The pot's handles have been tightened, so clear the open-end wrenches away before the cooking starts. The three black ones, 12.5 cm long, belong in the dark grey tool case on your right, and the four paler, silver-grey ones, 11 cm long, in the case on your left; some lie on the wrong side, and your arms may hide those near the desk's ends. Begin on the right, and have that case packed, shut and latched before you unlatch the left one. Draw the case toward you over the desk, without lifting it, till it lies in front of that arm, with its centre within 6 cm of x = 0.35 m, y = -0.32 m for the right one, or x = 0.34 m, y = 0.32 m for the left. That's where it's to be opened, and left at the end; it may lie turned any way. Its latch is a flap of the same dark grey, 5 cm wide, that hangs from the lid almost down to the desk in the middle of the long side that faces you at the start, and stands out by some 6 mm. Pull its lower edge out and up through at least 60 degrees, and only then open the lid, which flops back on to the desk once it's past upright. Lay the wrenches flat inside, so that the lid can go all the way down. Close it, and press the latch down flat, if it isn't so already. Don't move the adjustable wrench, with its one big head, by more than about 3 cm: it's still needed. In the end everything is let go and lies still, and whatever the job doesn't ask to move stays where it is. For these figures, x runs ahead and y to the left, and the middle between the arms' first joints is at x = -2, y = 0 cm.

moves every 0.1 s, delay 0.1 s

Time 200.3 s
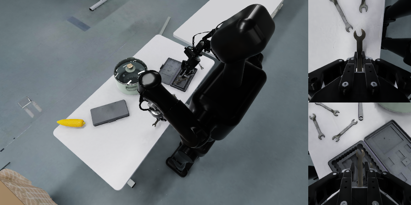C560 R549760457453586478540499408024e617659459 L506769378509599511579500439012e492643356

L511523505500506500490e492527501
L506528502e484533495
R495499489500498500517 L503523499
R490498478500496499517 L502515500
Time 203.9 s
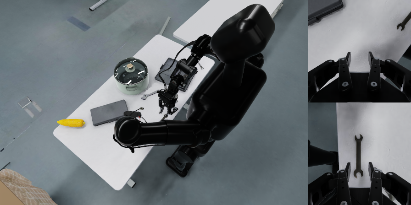C560 R513766384474592470573499432040e566673439 L466762352498596528600505492043e474642306

L493499495501497500500
L493499495500497500500
Re503508502 L494499495500497500500
Re504509502 L494499495500497500500
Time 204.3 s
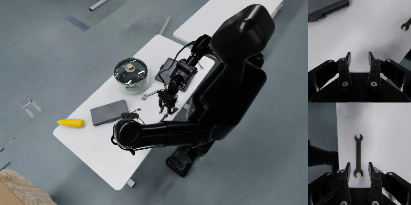C560 R513766383473592470573499432040e566673439 L463761351497596529600505496043e474642304

R502501500 L496500496
L498500498
hold
hold
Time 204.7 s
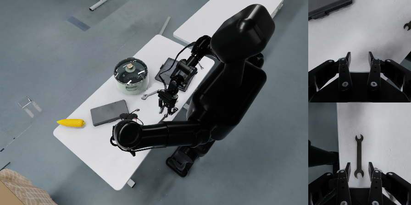C560 R513767383474592470573499432040e567675440 L461761350496596529600505498043e474642304

hold
hold
hold
hold
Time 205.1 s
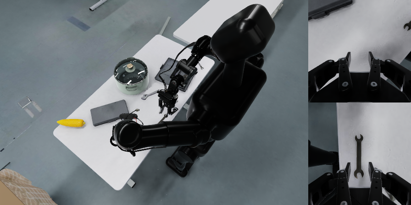C560 R513767383474592470573499432040e567675439 L461761350496596529600505498043e475642304

R493505493
R486510485
R487518481
R489525482
R496522489
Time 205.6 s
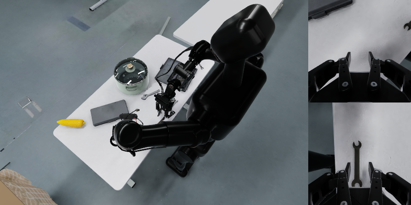C560 R508772379473592471573500432040e564680435 L461761350496596529600505498043e475642303

R501515493
R502511497e513530498
R503509498e513527498
R504507498499501498460
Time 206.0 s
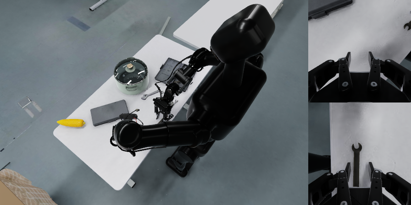C560 R507777377473592471574500432040e565690432 L461761350496596529600505498043e475642303

R502503499500500499460
R501500498500500499473
R501500498500500499488
R501501498499500500488
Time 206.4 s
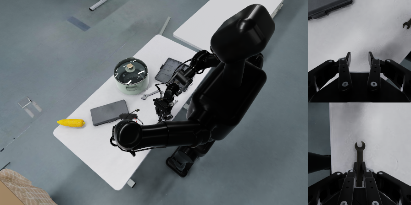C560 R507778377474592471573500432013e567693432 L461761350496596529600505498043e475642303

R501501498499500500488
R501488500e497490504
R501475501e496483508
R496468503
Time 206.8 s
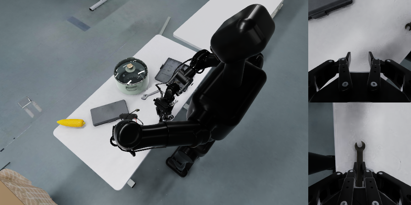C560 R508775376475592470573497432013e567692432 L461761350496596529600505498043e475642303

R495468503
R496481502
R497493502e498493502
R499498502e498496500
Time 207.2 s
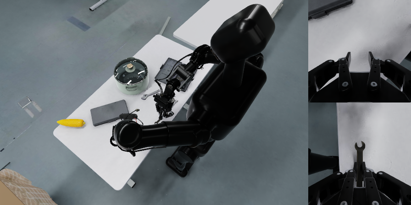C560 R508766376474592470573498432013e567687435 L461761350496596529600505498043e475642303

R497498502
R497499501
R498499501
hold
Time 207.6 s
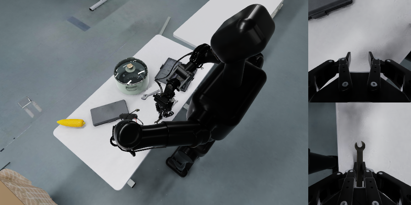C560 R507766377474592470573499432013e566686435 L461761350496596529600505498043e475642303

hold
hold
R504500509500501500490 L491502507506498501533
R509499517500502500490 L482505513512495501532
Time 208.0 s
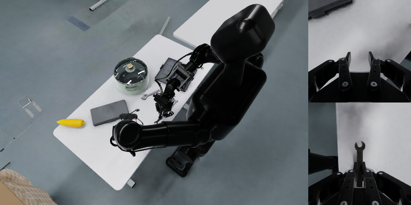C560 R508766377474592470573499432013e567686436 L461761350496595530600505499049e474643303

R513500527500503500490 L480506514513494501521
R515500533500504500490e517487522 L481506513512495501505
R515501534501504499490e517484521 L483505512511496501500
R512498536502504500490 L483505511511495501500
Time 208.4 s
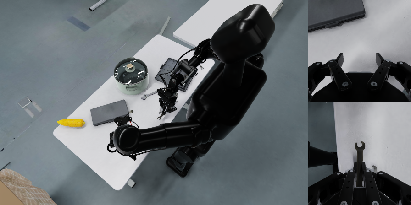C560 R514766387473592471571498429013e574683443 L453763356492588546600506507075e473649302

R514498535500504501490 L484505512511495501500
R517500536500505500490 L484506512511496501500
R512501524501504499490 L491504508507498500500
R511501523501503500490 L490505508506497500500
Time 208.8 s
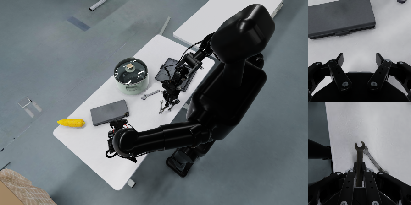C560 R519765400471592473567499425013e582679450 L446764360487580559599506513075e472656301

R514500528500503500490 L485504514510496501500
R518501536500504499490 L484505514511496501500
R511500524500503500490 L491504507507497500500
R511500524501503500490 L491504508507497501500
